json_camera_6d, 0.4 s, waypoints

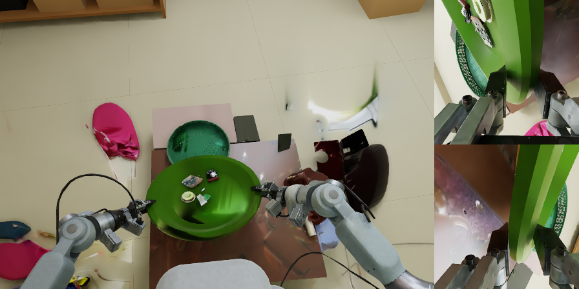R 136 166 1145, -64 0 77, -58 -66 -48, 23. L -232 213 1129, 55 -14 83, -45 78 43, 24. Camera 1250, -2 -47 -88
{"right": {"position": [0.136, 0.166, 1.145], "rotation": [-0.504, 0.755, -0.419, -0.580, -0.655, -0.484], "gripper": 0.023}, "left": {"position": [-0.232, 0.213, 1.129], "rotation": [0.706, 0.606, -0.365, -0.450, 0.783, 0.430], "gripper": 0.024}}

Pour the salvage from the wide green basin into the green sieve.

{"right": {"position": [0.132, 0.123, 1.128], "rotation": [-0.506, 0.659, -0.557, -0.604, -0.732, -0.317], "gripper": 0.000}, "left": {"position": [-0.236, 0.172, 1.112], "rotation": [0.702, 0.507, -0.501, -0.433, 0.862, 0.266], "gripper": 0.000}}
